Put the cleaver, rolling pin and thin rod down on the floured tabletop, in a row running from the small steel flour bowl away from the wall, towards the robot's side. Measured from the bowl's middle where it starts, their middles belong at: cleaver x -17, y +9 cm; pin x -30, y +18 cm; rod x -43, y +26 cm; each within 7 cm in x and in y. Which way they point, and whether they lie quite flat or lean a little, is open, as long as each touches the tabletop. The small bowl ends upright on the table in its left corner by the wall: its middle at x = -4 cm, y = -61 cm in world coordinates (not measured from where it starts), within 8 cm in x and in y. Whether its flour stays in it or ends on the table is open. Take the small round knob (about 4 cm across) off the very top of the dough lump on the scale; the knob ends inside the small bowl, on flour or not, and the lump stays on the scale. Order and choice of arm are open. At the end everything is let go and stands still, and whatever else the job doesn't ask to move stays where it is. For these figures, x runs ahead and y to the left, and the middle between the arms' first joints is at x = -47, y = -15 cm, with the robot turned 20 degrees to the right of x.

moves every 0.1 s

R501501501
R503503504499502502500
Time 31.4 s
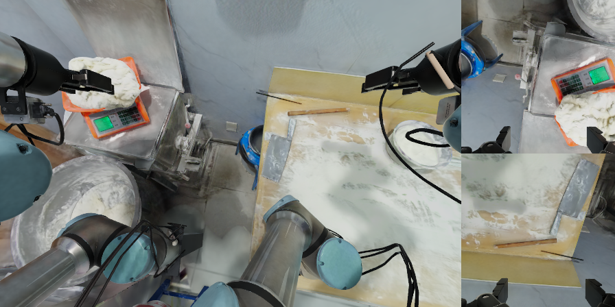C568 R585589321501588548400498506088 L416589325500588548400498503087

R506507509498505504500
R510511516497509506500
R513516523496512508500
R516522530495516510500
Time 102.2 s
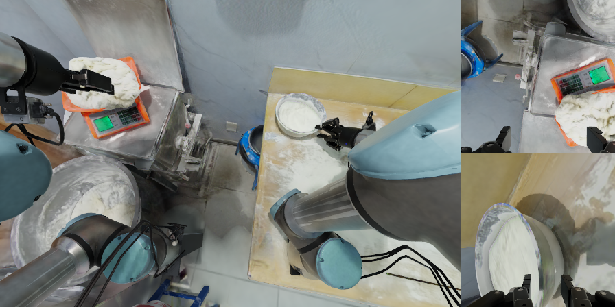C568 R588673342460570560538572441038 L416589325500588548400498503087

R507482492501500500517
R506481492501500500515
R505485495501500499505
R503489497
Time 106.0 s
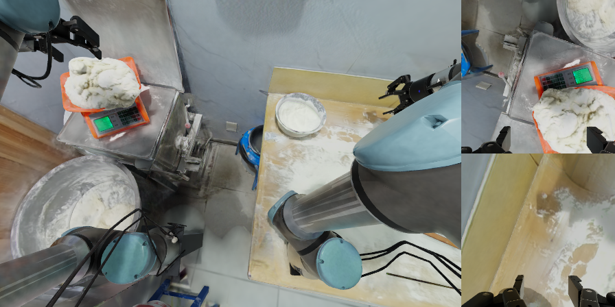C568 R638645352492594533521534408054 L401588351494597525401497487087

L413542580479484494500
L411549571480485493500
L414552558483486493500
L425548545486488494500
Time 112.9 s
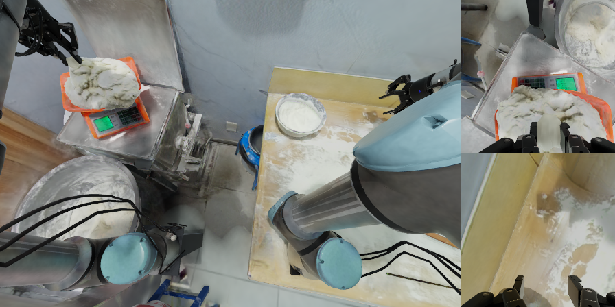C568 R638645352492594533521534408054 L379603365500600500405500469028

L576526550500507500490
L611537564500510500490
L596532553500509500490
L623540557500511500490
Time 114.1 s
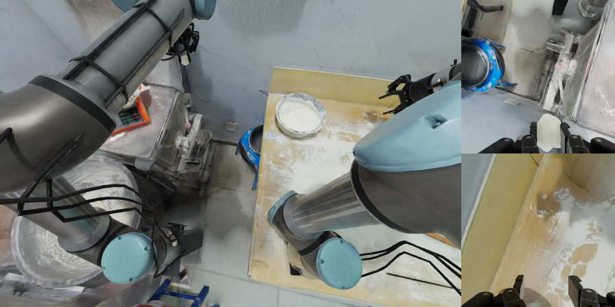C568 R638645352492594533521534408054 L459627392500600500400500492028

L620538496500509500490
L655549482500512500490
L620539483500509501490
L650549467500511501490
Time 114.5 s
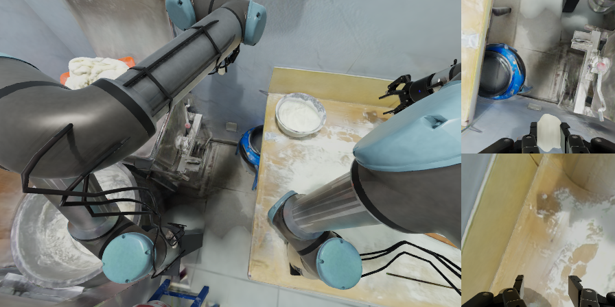C568 R638645352492594533521534408054 L492637389500600500400500501028

L614538472500508501490
L639547454500510500490
L604537462500508500490
L623544446500510500490
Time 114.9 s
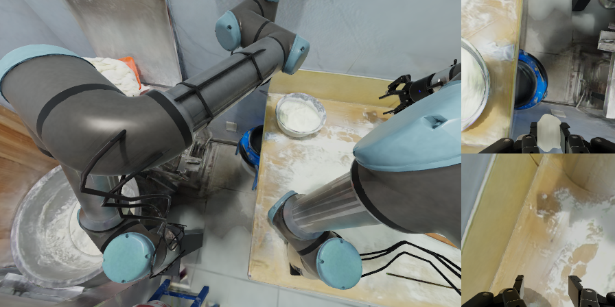C568 R638645352492594533521534408054 L522647380500600500400500508028

L592534457499508500490
L604539443499509500490
L604540436499509500490
L582533448500507500490
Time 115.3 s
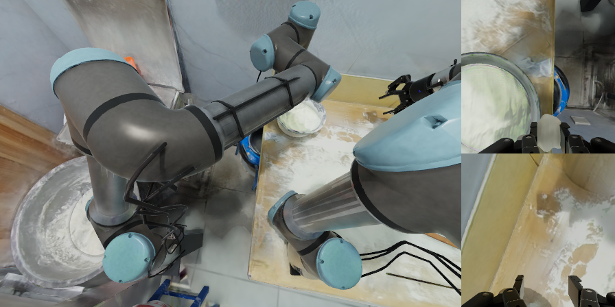C568 R638645352492594533521534408054 L547655367500600500401500516028

L575531448500506500490
L556524459500504500490
L538518471500503500490
L523512482
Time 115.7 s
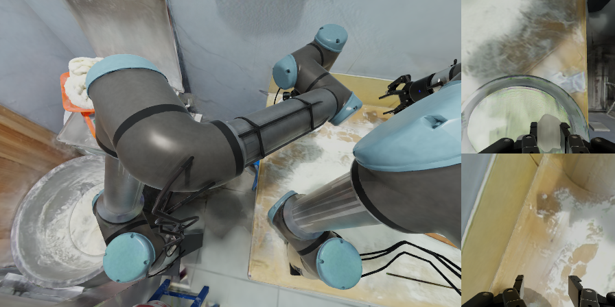C568 R638645352492594533521534408054 L561660356500600500402500519028

L512508491
L505505496
L502504498
L501504499
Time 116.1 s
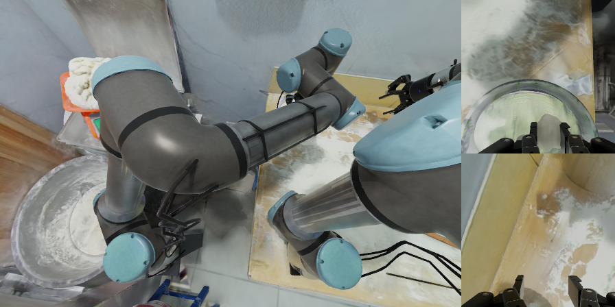C568 R638645352492594533521534408054 L564662354500600500402500520028

L500503500
L500503500
hold
hold
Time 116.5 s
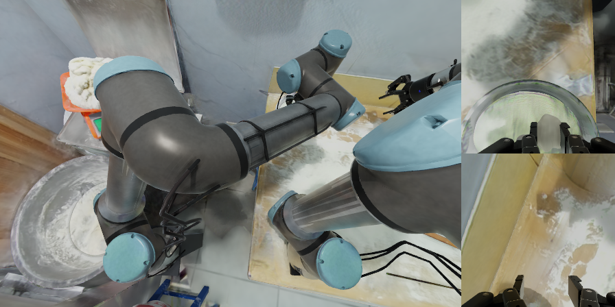C568 R638645352492594533521534408054 L564663354500600500402500521028

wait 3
L503501504
L507503508
L510506512
L512507515
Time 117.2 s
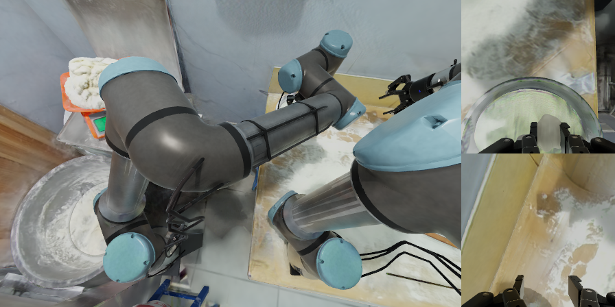C568 R638645352492594533521534408054 L565664355500600500402500520028

L513508517
L514508518
L514509518
L514509517
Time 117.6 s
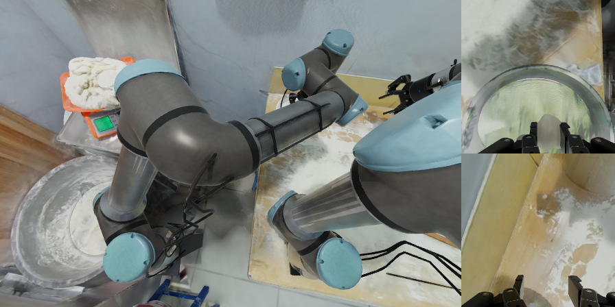C568 R638645352492594533521534408054 L569666359500600500402500520028

L514511517
L513512516
L511515513
L508517510
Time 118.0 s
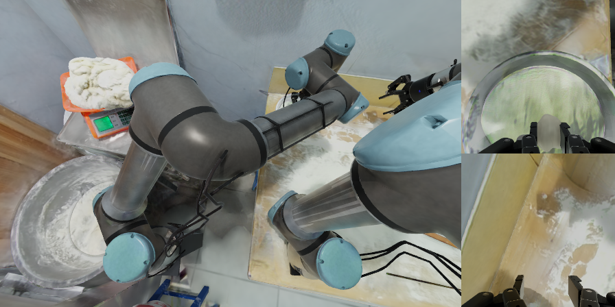C568 R638645352492594533521534408054 L572668363500600500402500520028

L506514507
L504513505
L502511503
L501509502
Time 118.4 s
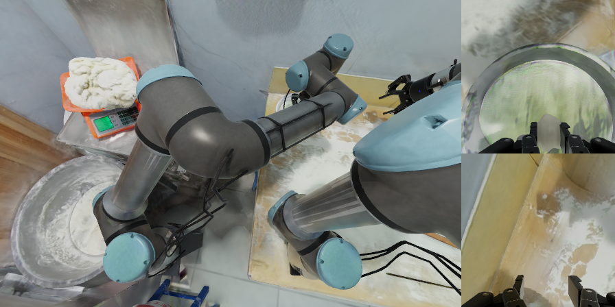C568 R638645352492594533521534408054 L573672364500600500402500520028

L500507502
L500505501500500500522
L500503501500500500522
L500502501500500500522
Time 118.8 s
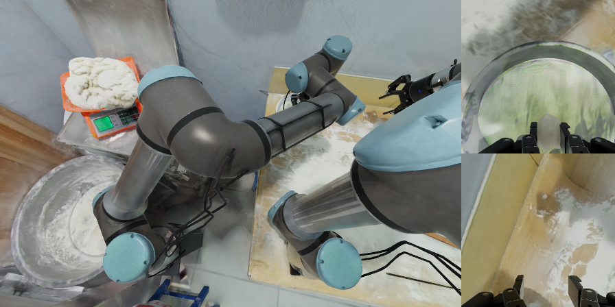C568 R638645352492594533521534408054 L573673364500600500402500520030

L499501501500500500522
L499500501500500500518
hold
L500494500
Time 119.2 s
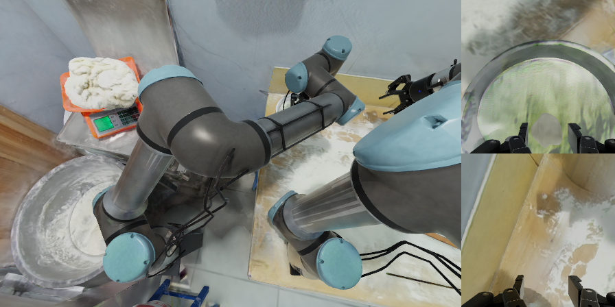C568 R638645352492594533521534408054 L573674364500600500402500520050

L500489500
L500483500
L501477500
L501474500
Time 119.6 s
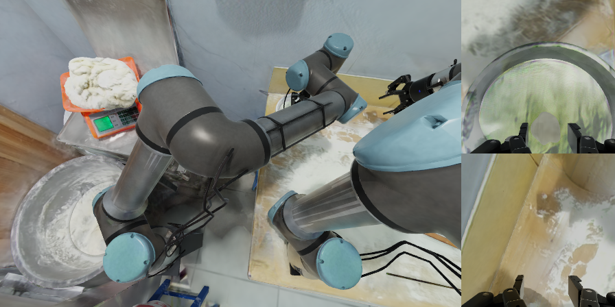C568 R638645352492594533521534408054 L573672364500600500402500520050

L501473500
L501478500
L500484500
L500489500
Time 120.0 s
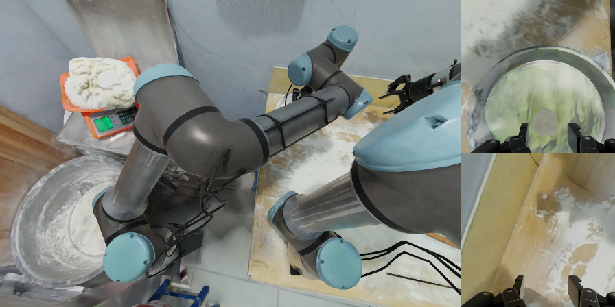C568 R638645352492594533521534408054 L573667364500600500402500520050

L500493500
L501494500
L501495500
L501496500
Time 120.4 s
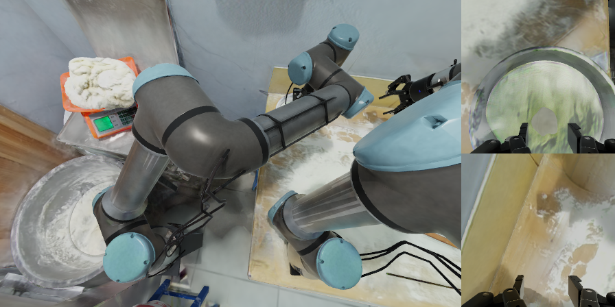C568 R638645352492594533521534408054 L573666364500600500402500520050

L501497500
hold
hold
hold
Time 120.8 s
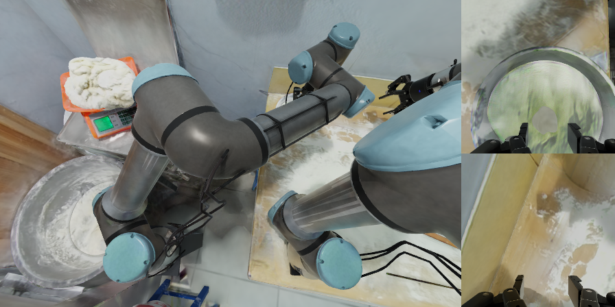C568 R638645352492594533521534408054 L573665364500600500402500520050

hold
L501485501
L502449501
L501414500
L499404499
L498423499
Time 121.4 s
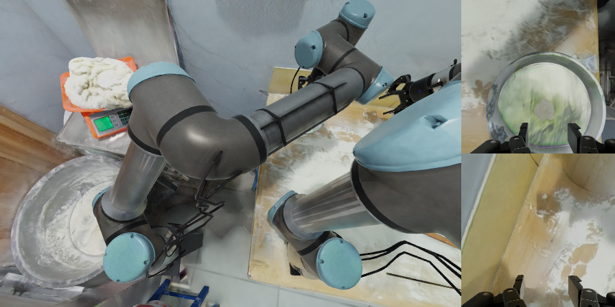C568 R638645352492594533521534408054 L573649365500600500402500520050

L498448498
L498472499
L499486499
L499494499
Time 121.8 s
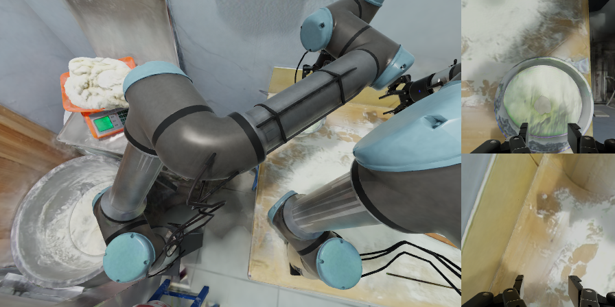C568 R638645352492594533521534408054 L573639364500600500402500520050

L500497500
hold
hold
hold
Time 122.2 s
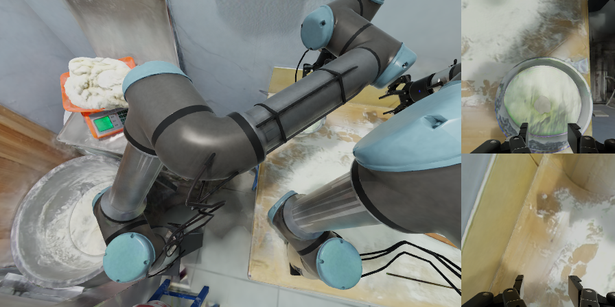C568 R638645352492594533521534408054 L573638364500600500402500520050

hold
L500502500
L500502500
L500502500
L500502500
L500502500
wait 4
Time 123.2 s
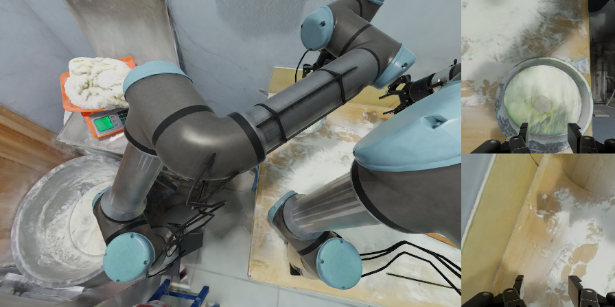C568 R638645352492594533521534408054 L573639364500600500402500520050

hold
hold
hold
hold
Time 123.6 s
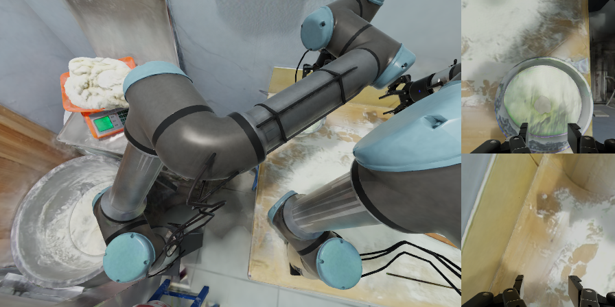C568 R638645352492594533521534408054 L573639364500600500402500520050

hold
hold
hold
hold
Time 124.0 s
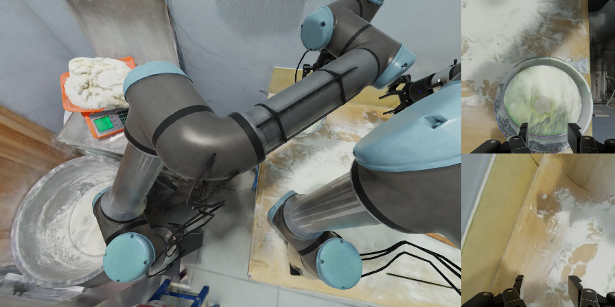C568 R638645352492594533521534408054 L573639364500600500402500520050

hold
hold
hold
hold
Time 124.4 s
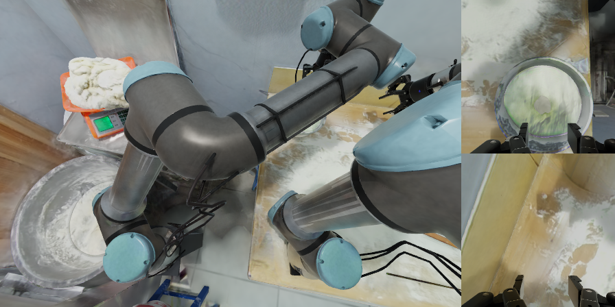C568 R638645352492594533521534408054 L573639364500600500402500520050

done
